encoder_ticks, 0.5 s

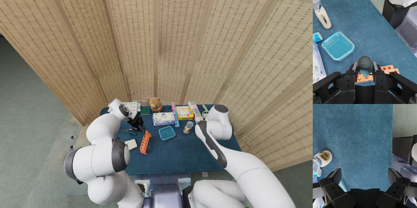R joints 0 -40 0 -154 -1 113 45, 331 -253 311, -1 -1 -100, -100 -1 1, 85. L joints -45 -6 55 -136 -32 109 91, 417 196 239, -21 -60 -77, -94 35 -3, 25. Camera -76 79 1158, 64 1 -77, 3 -100 1
2053,1597,2046,297,2036,3338,2557,85,1535,1978,2668,499,1689,3290,3089,25

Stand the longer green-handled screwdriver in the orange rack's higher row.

2053,1597,2046,297,2036,3338,2557,85,1532,2029,2674,497,1652,3299,3130,0
